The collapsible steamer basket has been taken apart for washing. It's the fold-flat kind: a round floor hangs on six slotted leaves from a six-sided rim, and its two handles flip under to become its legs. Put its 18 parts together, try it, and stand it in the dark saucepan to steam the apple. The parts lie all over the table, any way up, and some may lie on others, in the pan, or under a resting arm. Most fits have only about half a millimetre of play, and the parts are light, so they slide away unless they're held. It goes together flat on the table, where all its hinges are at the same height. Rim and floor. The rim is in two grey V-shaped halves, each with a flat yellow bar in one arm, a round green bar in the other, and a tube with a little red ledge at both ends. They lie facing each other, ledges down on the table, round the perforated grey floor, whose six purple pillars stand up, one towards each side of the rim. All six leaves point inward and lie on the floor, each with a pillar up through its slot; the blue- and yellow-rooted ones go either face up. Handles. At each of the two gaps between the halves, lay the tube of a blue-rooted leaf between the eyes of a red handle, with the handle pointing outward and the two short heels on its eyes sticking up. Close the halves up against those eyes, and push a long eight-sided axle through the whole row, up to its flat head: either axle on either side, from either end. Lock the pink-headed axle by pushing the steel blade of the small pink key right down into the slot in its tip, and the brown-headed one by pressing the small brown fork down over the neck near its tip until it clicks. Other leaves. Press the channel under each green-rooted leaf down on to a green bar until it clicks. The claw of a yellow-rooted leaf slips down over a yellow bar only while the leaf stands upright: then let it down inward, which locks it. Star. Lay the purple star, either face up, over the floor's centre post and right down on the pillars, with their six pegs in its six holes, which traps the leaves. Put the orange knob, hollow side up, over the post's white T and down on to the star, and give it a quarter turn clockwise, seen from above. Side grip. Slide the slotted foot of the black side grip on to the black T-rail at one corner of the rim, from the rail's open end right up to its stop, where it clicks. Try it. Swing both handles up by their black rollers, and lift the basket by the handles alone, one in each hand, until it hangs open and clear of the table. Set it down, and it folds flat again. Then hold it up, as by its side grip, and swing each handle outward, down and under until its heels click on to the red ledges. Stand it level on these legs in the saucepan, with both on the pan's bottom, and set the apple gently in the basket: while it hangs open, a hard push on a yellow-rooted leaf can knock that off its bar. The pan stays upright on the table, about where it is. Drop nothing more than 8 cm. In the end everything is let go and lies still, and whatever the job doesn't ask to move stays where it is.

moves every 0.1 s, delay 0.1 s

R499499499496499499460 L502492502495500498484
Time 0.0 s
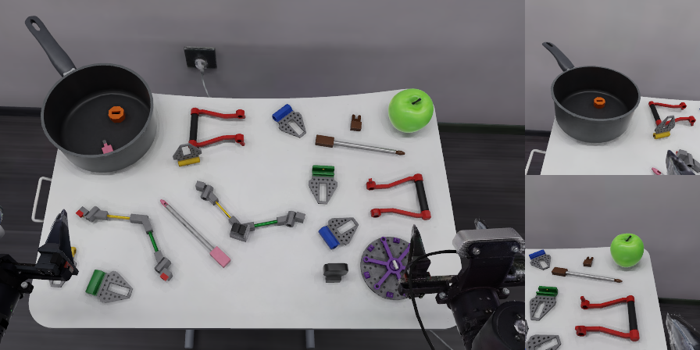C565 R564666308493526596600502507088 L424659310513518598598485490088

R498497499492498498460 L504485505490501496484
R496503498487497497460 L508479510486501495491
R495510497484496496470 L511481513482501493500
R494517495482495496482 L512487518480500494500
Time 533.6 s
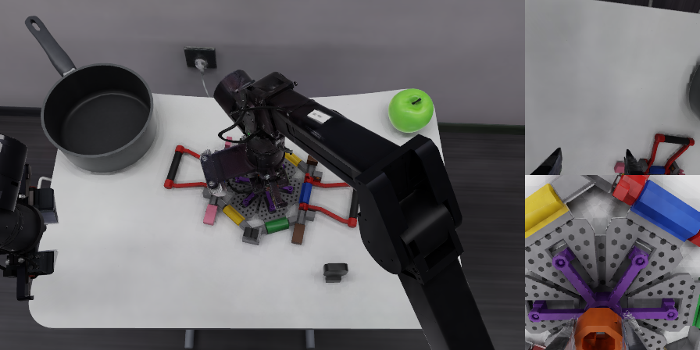C565 R501703341498600499471501596027 L426676306505598521488480597037

hold
hold
hold
hold
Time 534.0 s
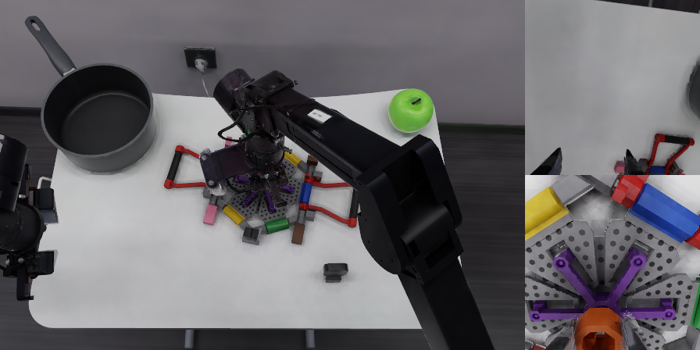C565 R501702341498600499471501596027 L426676306505598521488480597037

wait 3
R501501500
R501502500
R500502500
R500503499
R501504499
R501505500
R500506500
R501507498499499499490
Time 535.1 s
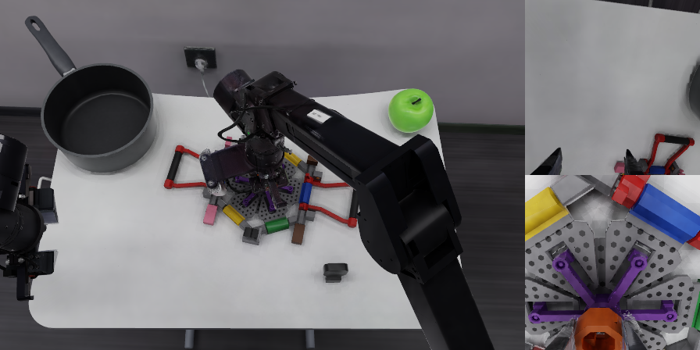C565 R501703341498600499471501596027 L426676306505598521488480597037

R501509497
R502510496498499499490
R503509497
R502507497
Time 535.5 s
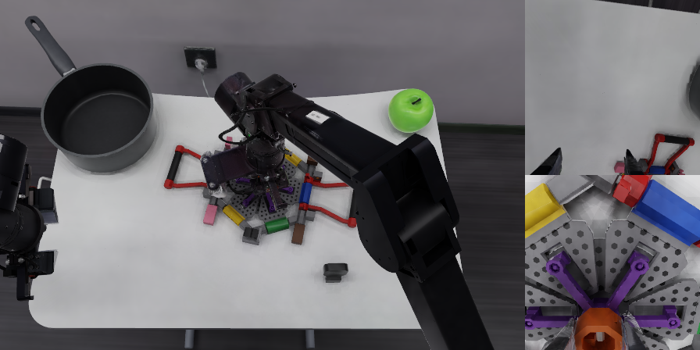C565 R502705341499600498470501596027 L426676306505598521488480597037

R500500500500500500490
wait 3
R502504498
R502506497498500499490
R503508496
R502507496498508499490
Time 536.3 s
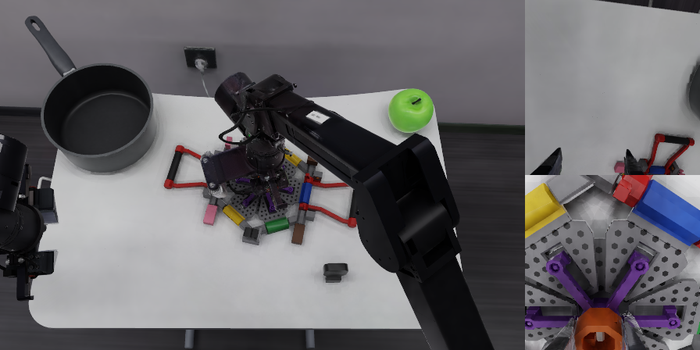C565 R502705341499600498470501596027 L426676306505598521488480597037

R502507497498515499490
R502507497498520499490
R502507496498521499490
R502507496498522499490
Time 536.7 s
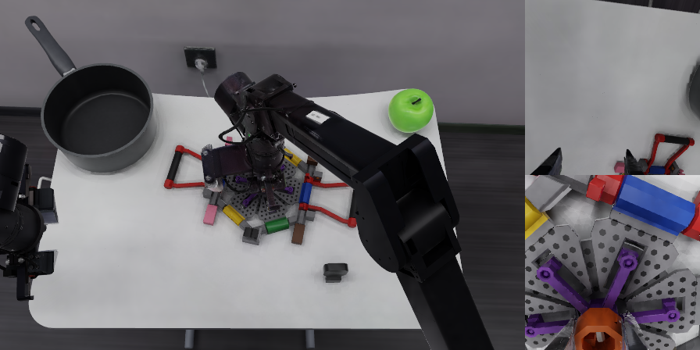C565 R501705341498600499490501599027 L426676306505598521488480597037

R502507496498522499490
R502507496498522499490
R502507496498522499490
R503507496498522499490
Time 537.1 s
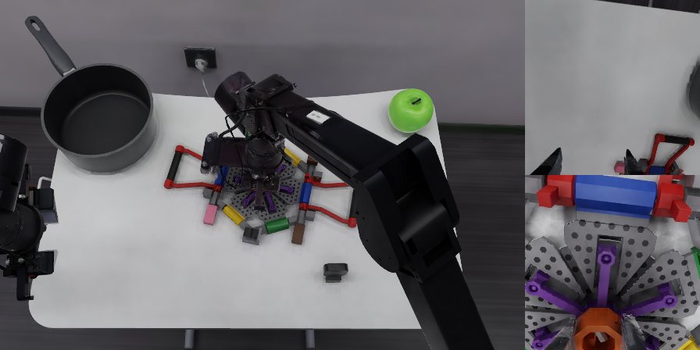C565 R501705341498600499517501599027 L426676306505598521488480597037

R503507496498522499490
R503507496498522499490
R503507496498522499490
R503507496498522499490
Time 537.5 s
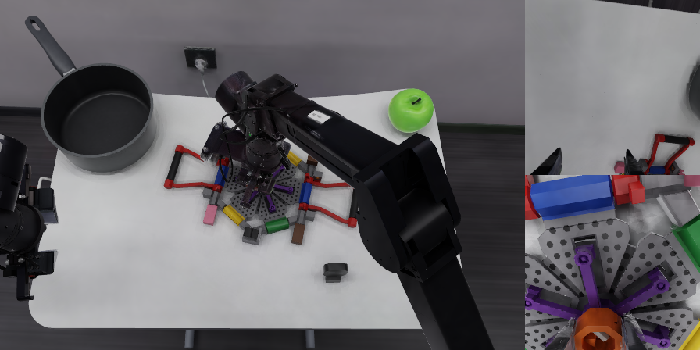C565 R501705342498600500542501591027 L426676306505598521488480597037

R503507496498522498490
R503507496498522498490
R503507496498522498490
R503507497498522499490
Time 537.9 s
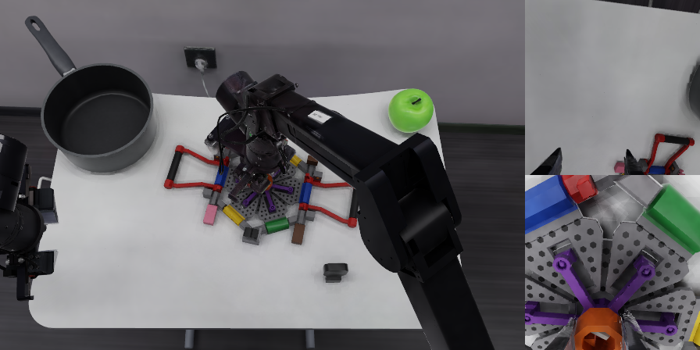C565 R501705342498600500565501576027 L426676306505598521488480597037

R504507497498522499490
R503507497499522499490
R503507496499522498490
R503507496498522498490
